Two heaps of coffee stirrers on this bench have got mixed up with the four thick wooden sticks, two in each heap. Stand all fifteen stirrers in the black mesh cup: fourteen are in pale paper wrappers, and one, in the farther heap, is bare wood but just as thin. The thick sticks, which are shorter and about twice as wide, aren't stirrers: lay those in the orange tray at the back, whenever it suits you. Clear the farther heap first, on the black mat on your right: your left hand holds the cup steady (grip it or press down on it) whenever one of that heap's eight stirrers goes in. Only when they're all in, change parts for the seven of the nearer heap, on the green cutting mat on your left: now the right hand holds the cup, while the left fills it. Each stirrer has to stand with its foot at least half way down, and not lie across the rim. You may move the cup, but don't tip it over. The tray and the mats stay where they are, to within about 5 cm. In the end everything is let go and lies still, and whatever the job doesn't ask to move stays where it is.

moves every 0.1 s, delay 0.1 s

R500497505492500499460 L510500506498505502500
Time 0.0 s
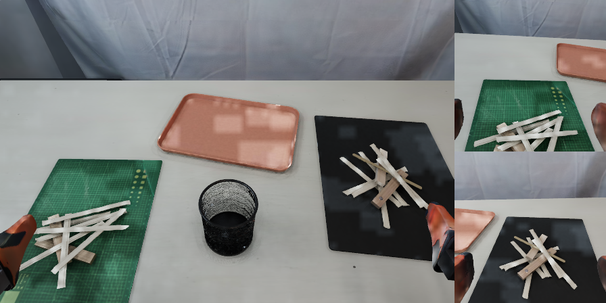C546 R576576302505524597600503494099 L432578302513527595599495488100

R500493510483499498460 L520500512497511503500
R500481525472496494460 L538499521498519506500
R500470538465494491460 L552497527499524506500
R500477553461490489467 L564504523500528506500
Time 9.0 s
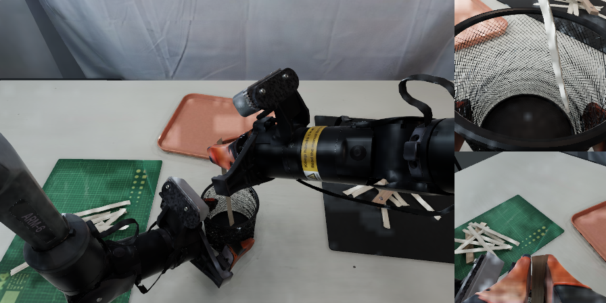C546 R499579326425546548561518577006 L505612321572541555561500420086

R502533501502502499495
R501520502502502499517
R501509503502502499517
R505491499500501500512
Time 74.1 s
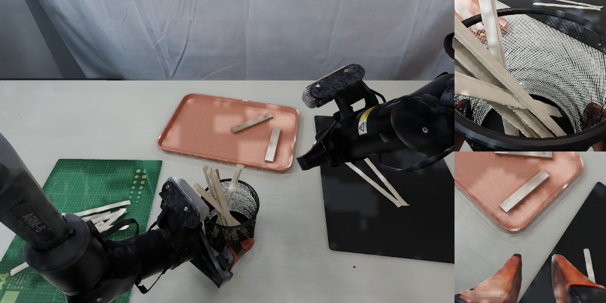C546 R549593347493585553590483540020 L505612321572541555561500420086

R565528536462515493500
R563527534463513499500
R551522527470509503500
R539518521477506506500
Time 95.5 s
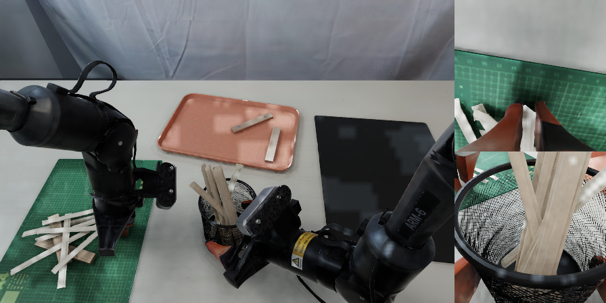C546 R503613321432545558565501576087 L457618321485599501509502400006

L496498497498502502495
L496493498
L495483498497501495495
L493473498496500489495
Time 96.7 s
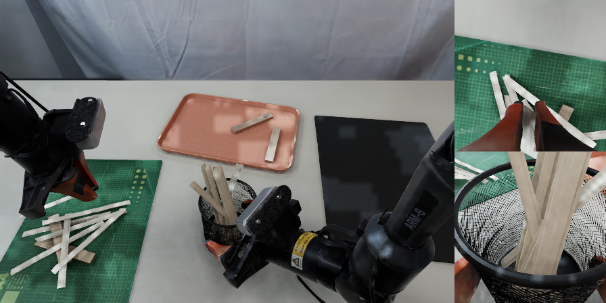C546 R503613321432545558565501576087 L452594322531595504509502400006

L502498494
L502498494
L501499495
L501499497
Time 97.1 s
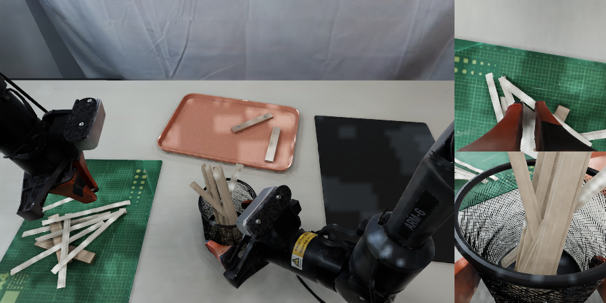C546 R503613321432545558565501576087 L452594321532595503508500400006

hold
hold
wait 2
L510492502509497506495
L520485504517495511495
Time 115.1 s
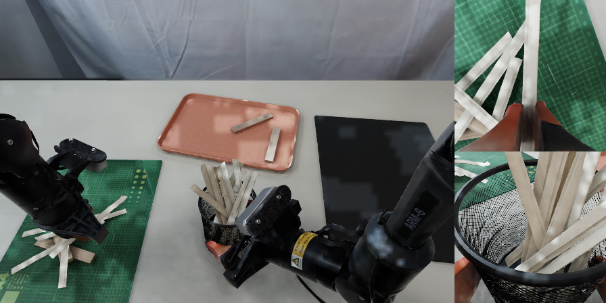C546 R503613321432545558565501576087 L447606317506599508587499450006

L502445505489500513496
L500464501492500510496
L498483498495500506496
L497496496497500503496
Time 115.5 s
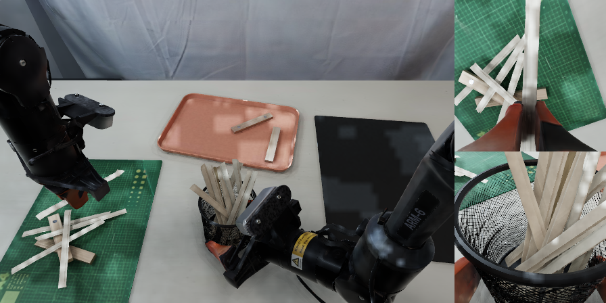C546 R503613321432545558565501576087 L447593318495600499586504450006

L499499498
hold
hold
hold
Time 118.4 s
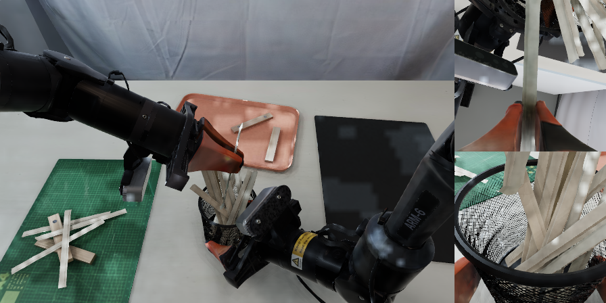C546 R503613321432545558565501576087 L507580320587548493498519598006

L499538501502498499496
L498535501
L498522502501498500517
L499511502501498500517
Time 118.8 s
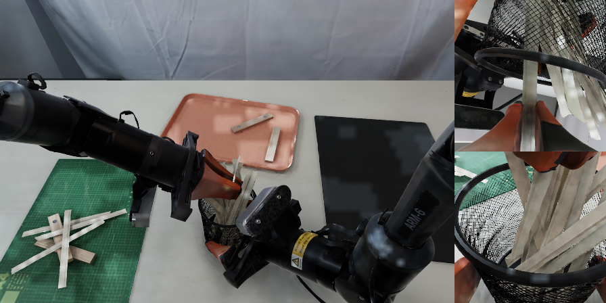C546 R503613321432545558565501576087 L507592320587548493499518598009

L499503503501497500512
L499502502
L499502502
L499501502
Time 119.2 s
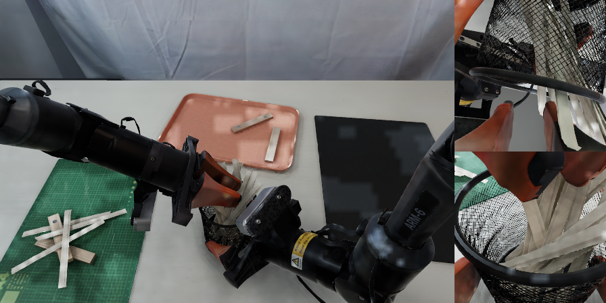C546 R503613321432545558565501576087 L506593320587548494497517598021

hold
hold
hold
L492485500
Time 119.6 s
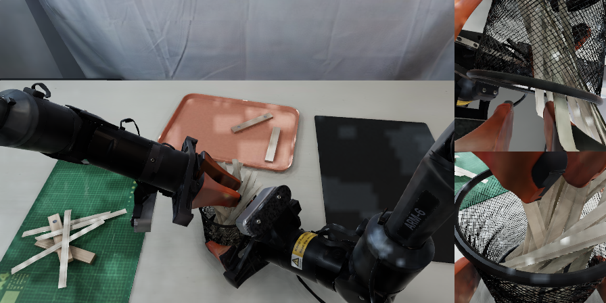C546 R503613321432545558565501576087 L506593320588548495496517598021

L485471499
L475466495515510504500
L467468490530520508500
L467477487542529511500
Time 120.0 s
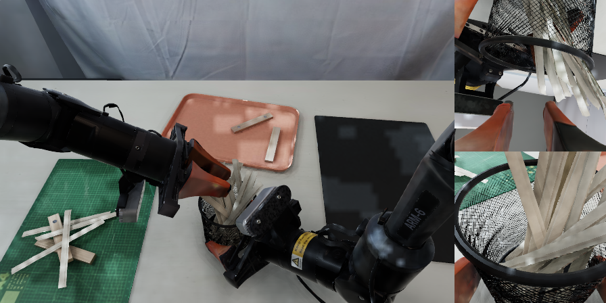C546 R503613321432545558565501576087 L500584320585552496502504600021

L468486486547533513500
L470493487548536514500
L471496488548537515500
L472498489547538516500
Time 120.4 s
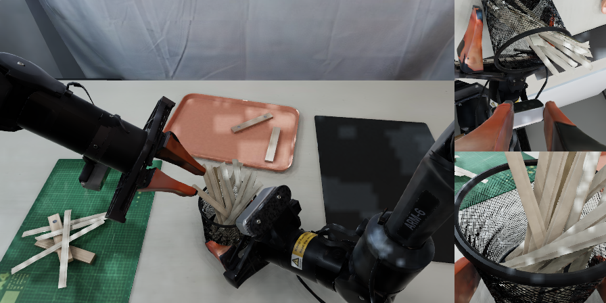C546 R503613321432545558565501576087 L491581316576565497540458581021

L472500490546539517500
L471501490544540518500
L471502490543541518500
L471502490542543519500
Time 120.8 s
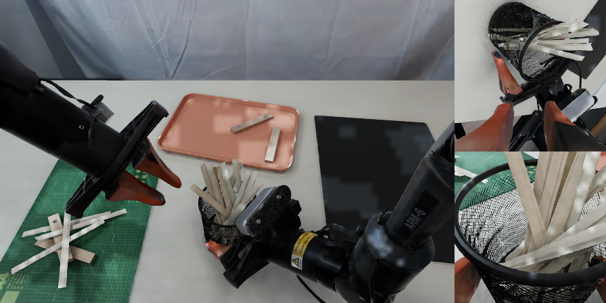C546 R503613321432545558565501576087 L482580311563578501574440529021

L472502491541543519500
L472501492539544520500
L472501493538545521500
L472500493536546522500
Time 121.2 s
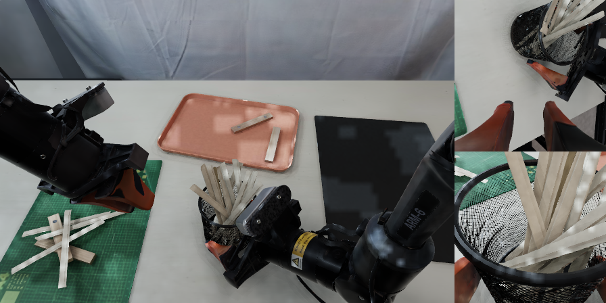C546 R503613321432545558565501576087 L474580307549587509583457465021

L472500494535546523500
L472500494534547524500
L472499494533547525500
L472499495532547525500
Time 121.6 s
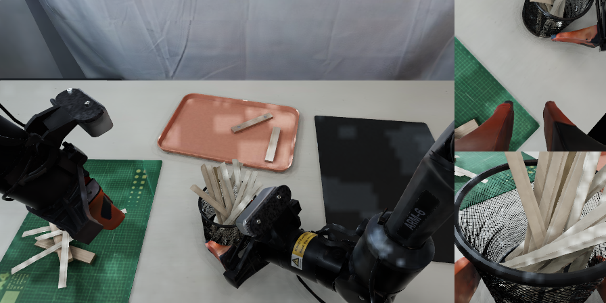C546 R503613321432545558565501576087 L465581304535592519556496417021

L472498495531547526500
L473498495530548527500
L474497496529548528500
L474497496529547528500
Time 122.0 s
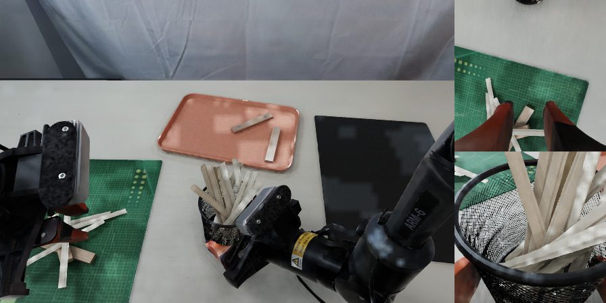C546 R503613321432545558565501576087 L457581300524591533502534406021

L474497496529547528500
L475498496529546529500
L475498496529546530500
L476505497527545531500
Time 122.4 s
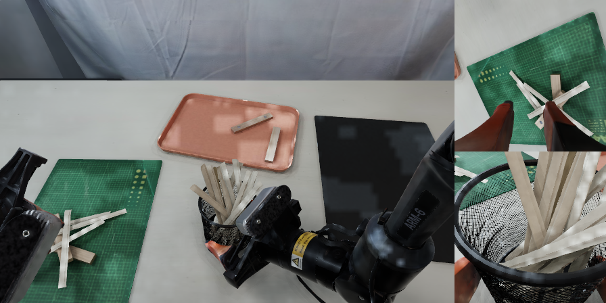C546 R503613321432545558565501576087 L449582297519585549444550434021

L476510497526544533500
L483530498505533534500
L489546500486519535500
L494546502478508531500
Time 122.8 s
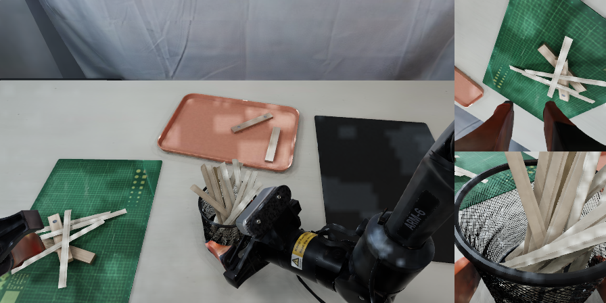C546 R503613321432545558565501576087 L443590295509586550409528469021

L496540502479503526500
L499520504489502515500
L501507506496502507500
L502499506
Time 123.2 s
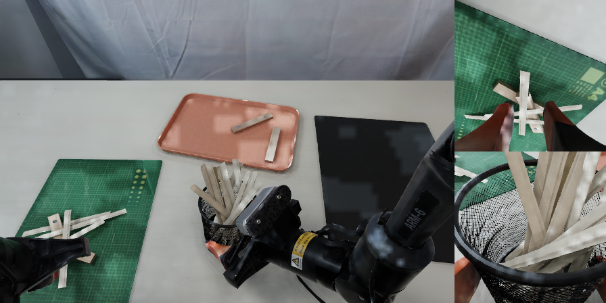C546 R503613321432545558565501576087 L441601294490594532405501468021

L502497506
L501497506
L501498505
L500498504
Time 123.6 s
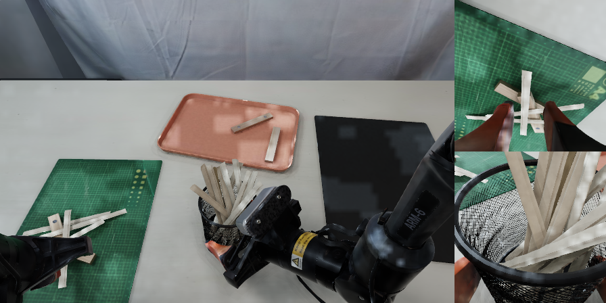C546 R503613321432545558565501576087 L442601295490594532405501469021

L500498503
L500499502
hold
hold
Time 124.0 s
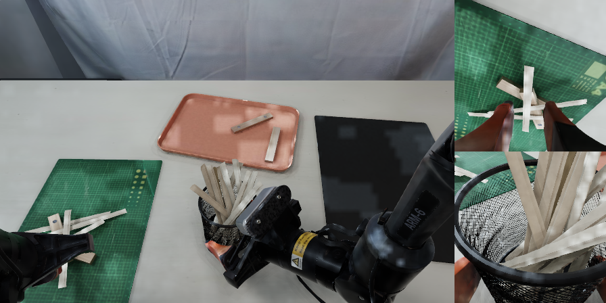C546 R503613321432545558565501576087 L442600296490594533405501469021

hold
L496515504500499500500
L492530508500498500500
L491539510
L493539510499498500500
L496529508
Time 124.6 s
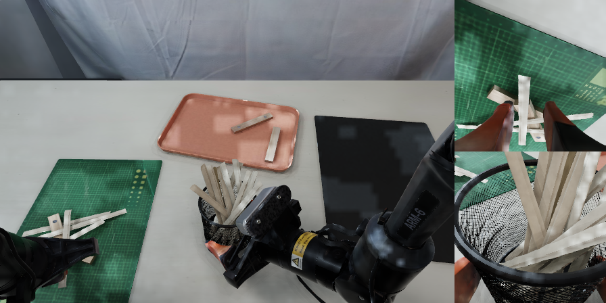C546 R503613321432545558565501576087 L440610299489594533405499469021

L497520505
L497513502
L497510500
L497508498500498500479
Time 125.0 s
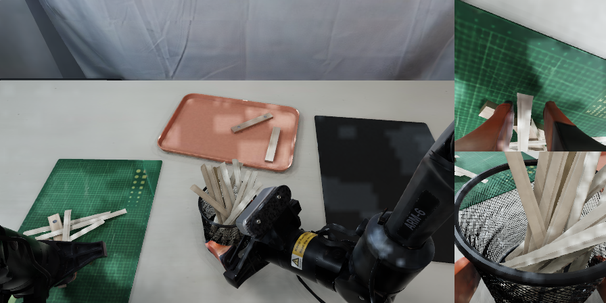C546 R503613321432545558565501576087 L440616301489594532405499469021

L497506497500498500479
L498504497500499500492
L499502498
L500501498499501500500
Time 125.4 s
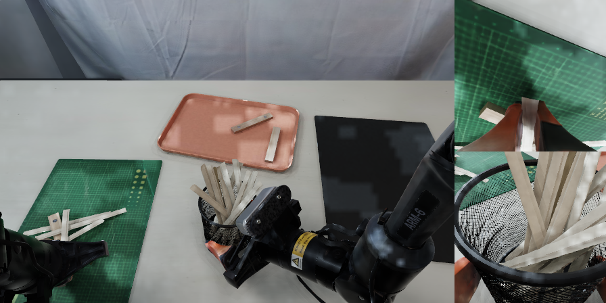C546 R503613321432545558565501576087 L440616302489594534405500469006

L501500498499501500496
L501496498
L501491498
L500478501497489498495
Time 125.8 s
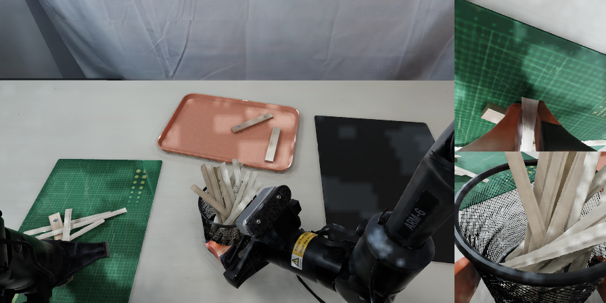C546 R503613321432545558565501576087 L441616302490594534404500472006

L497467503495478496495
L495456503486465491495
L494451501480457486495
L497451498475458480495
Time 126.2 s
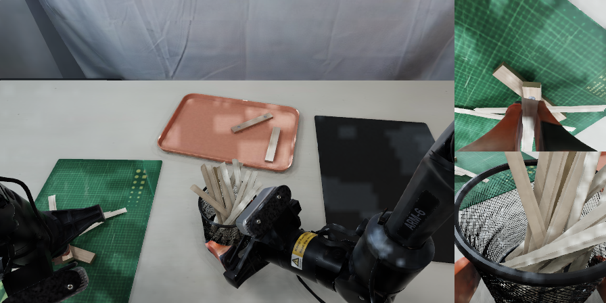C546 R503613321432545558565501576087 L440603307488597522418503442006

L500454495473461475495
L502473492480476481495
L504488491488489489495
L505498491494497495495
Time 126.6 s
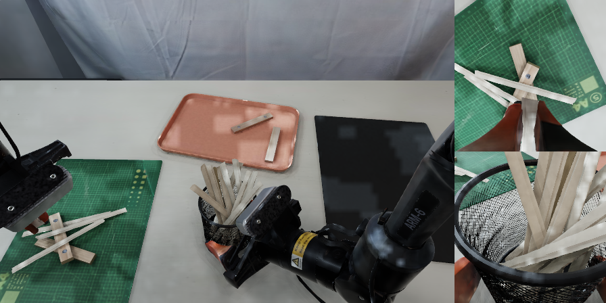C546 R503613321432545558565501576087 L438591307504600501443503418006

L504499493496499498495
L503499494497499498495
L503499494497499498495
L503500495
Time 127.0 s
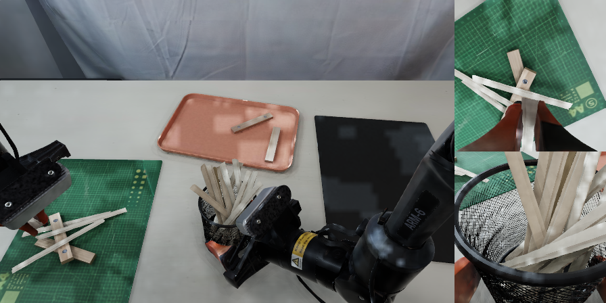C546 R503613321432545558565501576087 L439591306505600499443502418006

L502500497
hold
hold
hold
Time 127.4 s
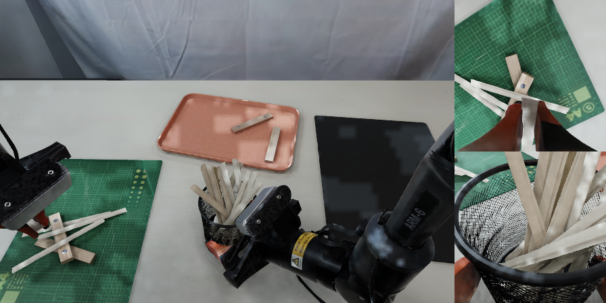C546 R503613321432545558565501576087 L439591306506600498443502418006

hold
L516492505504493495495
L532483510508487489495
L552472516510479482495
L565464522511474476495
L572460525507471473495
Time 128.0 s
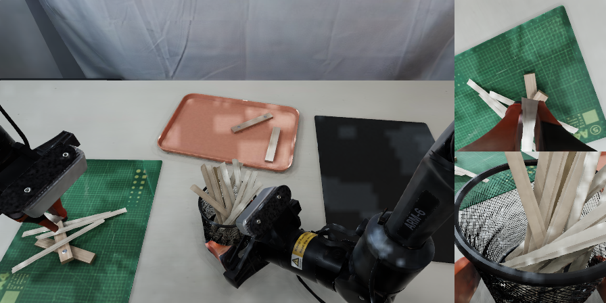C546 R503613321432545558565501576087 L452585308521598505459513410006

L574458526503470471495
L574458525497470470495
L573459525493470470495
L573461525488471470495
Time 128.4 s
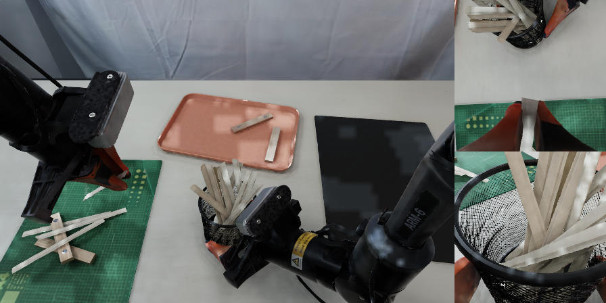C546 R503613321432545558565501576087 L476573315546587514495519402006

L573460525485472470495
L573464524481473470495
L573467524479473469495
L556498519483480476495
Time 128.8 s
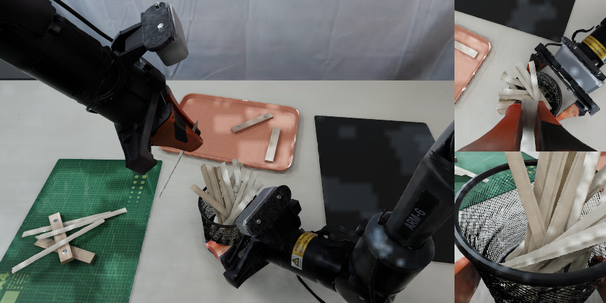C546 R503613321432545558565501576087 L500562321567572515526496403006

L538528515488486483495
L519548510494492491495
L507555506499495497495
L502549504502497499495
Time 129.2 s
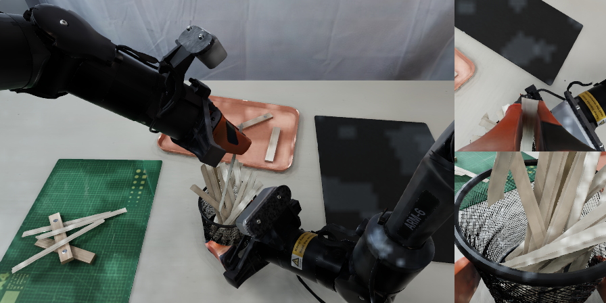C546 R503613321432545558565501576087 L509575324575564514535479409006

L500543502503498500495
L499537502503498500496
L499533501503498501495
L499520501502499501517
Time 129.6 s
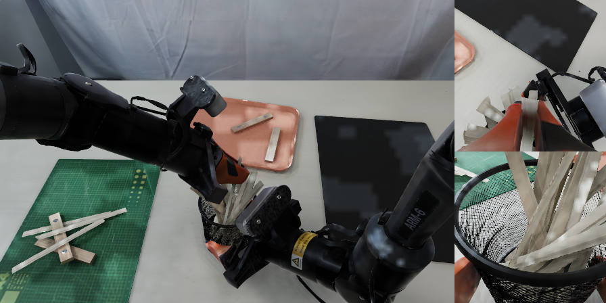C546 R503613321432545558565501576087 L508588324576563517537480409006

L499510501502499501517
L499505501501499502512
L499503501
L499503501
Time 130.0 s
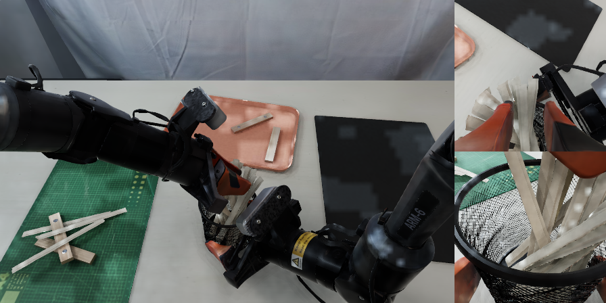C546 R503613321432545558565501576087 L509590324575563517537481409021

L499502501
L493488498
L487474494500500500500
L472465490491491499500
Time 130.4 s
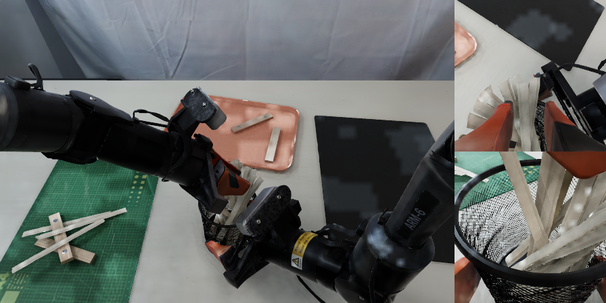C546 R503613321432545558565501576087 L507588324574565518538482409021

L460462487482482498500
L451474485471470498500
L447487484465463497500
L446496484463458496500
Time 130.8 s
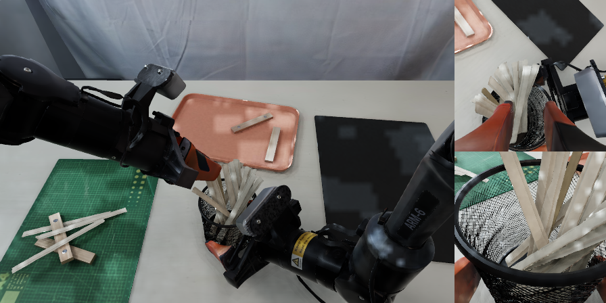C546 R503613321432545558565501576087 L493578321570568522560461430021

L447499484464455495500
L448499485466453494500
L448499486468452494500
L448499487471450492500
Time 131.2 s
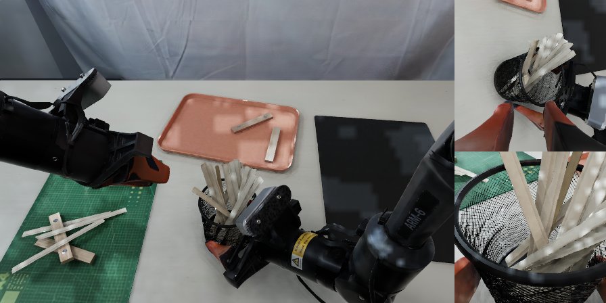C546 R503613321432545558565501576087 L476578316561574530579440488021

L449500487473449492500
L450501487475448490500
L450501487477447490500
L450500487480446489500
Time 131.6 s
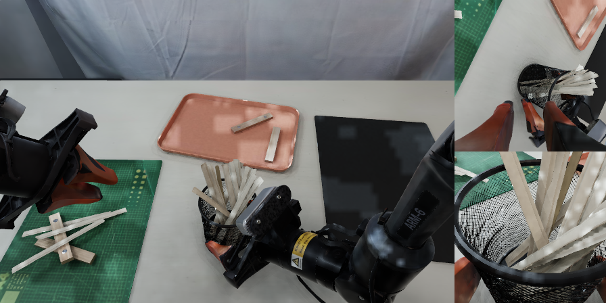C546 R503613321432545558565501576087 L460578312548578539561438549021

L450500488482445488500
L451501488485445487500
L451501488487445486500
L452501488488444486500
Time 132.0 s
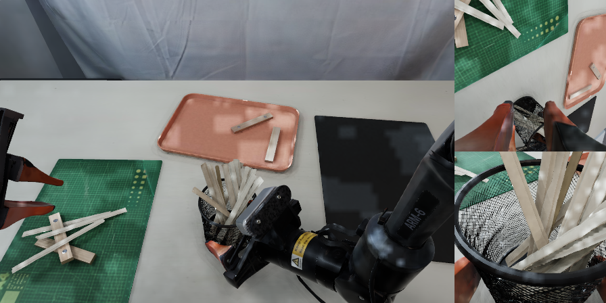C546 R503613321432545558565501576087 L444577309531581550509445583021

L452501488489444485500
L454508487487444486500
L455516487485445486500
L468537488474460490500
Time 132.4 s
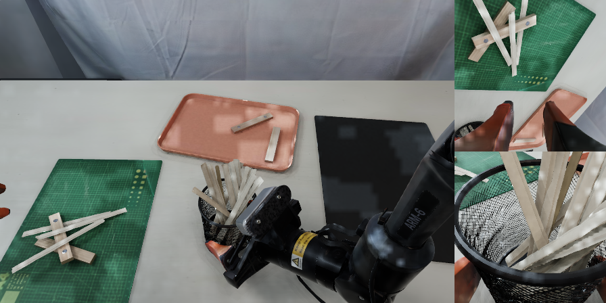C546 R503613321432545558565501576087 L430579306512584553450459576021

L480557490464476492500
L490559492463490494500
L496550493468496495500
L497528496482498498500
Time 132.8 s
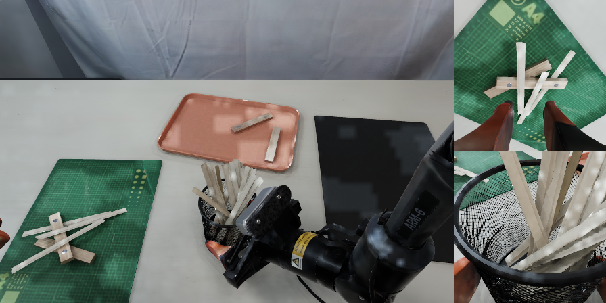C546 R503613321432545558565501576087 L426597304512597519432494573021

L496511499492499500500
L496502501
L496500502
L496500502
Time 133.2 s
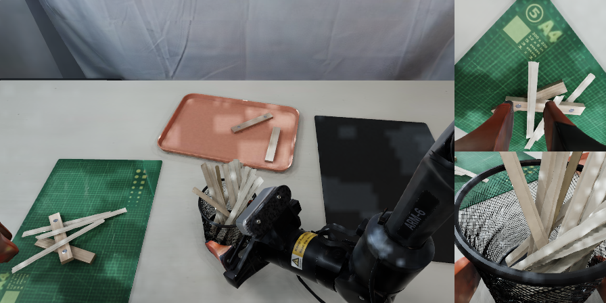C546 R503613321432545558565501576087 L426600303513598512432500573021

L496499502
L497499501
hold
hold
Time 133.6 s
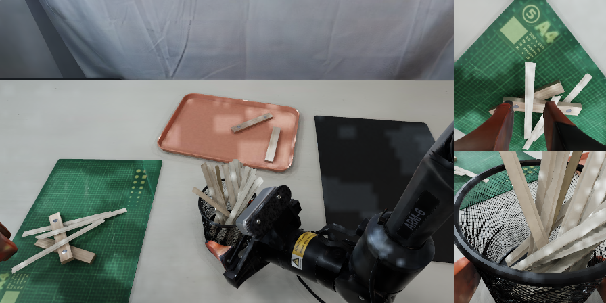C546 R503613321432545558565501576087 L425600304512598512432499573021

hold
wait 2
L504516503501501500500
L507531505
L507539506
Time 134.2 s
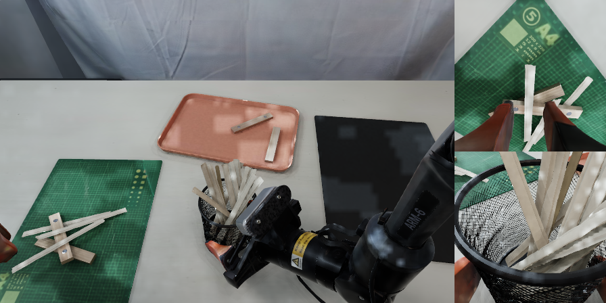C546 R503613321432545558565501576087 L425604304511599511432499573021

L507539506
L507529504
L506521502
L505514501
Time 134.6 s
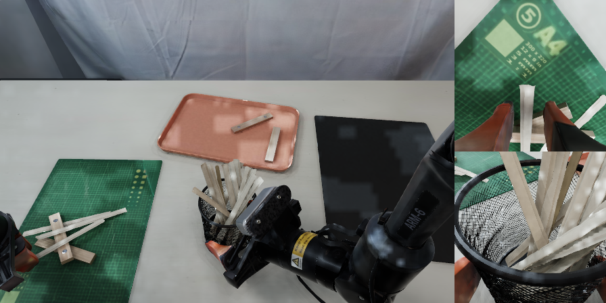C546 R503613321432545558565501576087 L426614306511599512432498573021

L504510500
L504507499500501499479
L504505498500501499479
L503503497500501499492
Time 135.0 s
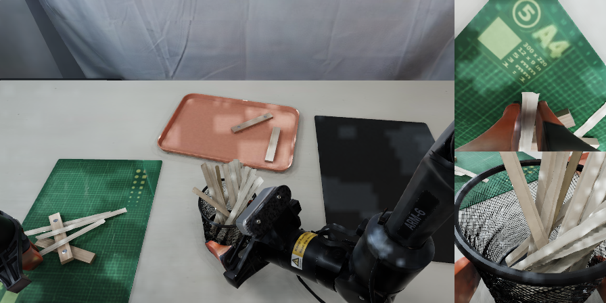C546 R503613321432545558565501576087 L426616307511599513432498573006

L502503497
L502502496499500499500
L502500496
L502496496
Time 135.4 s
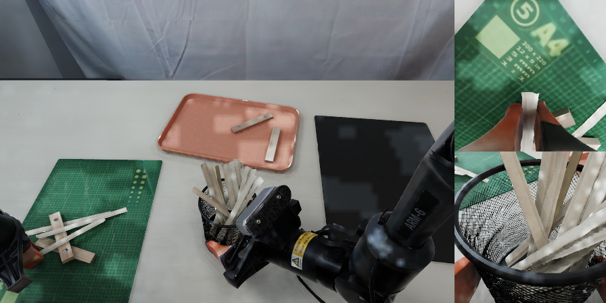C546 R503613321432545558565501576087 L426616307512598513432498573006

L502492497
L503480499498508502496
L505470501498517505496
L506457502496529512496
L508450502494537518496
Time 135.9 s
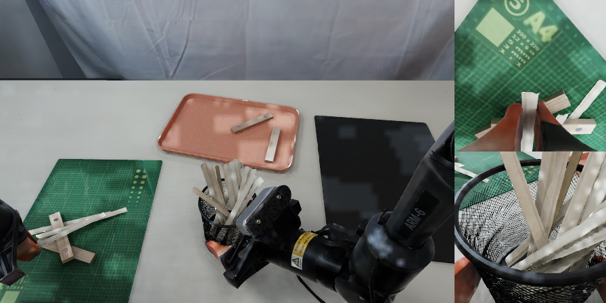C546 R503613321432545558565501576087 L428608308509599510444496583006

L507447502492538523496
L505448501491535526496
L501466498494522518496
L499483495496511510496
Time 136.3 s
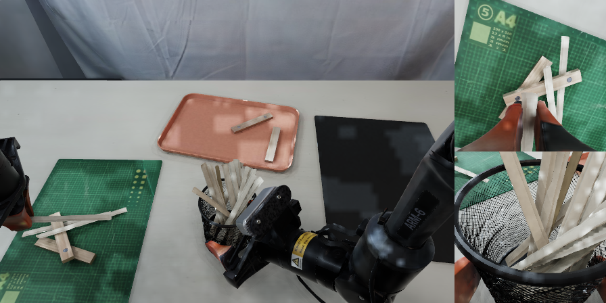C546 R503613321432545558565501576087 L430592311487599504482493598006

L498495494497503504496
L500498495
L500498497
L500499497
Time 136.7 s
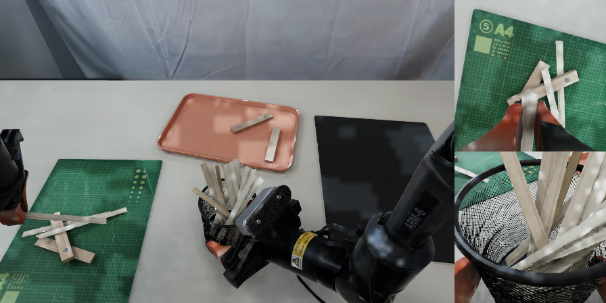C546 R503613321432545558565501576087 L430591310484599503484495599006

L500499497
hold
hold
hold
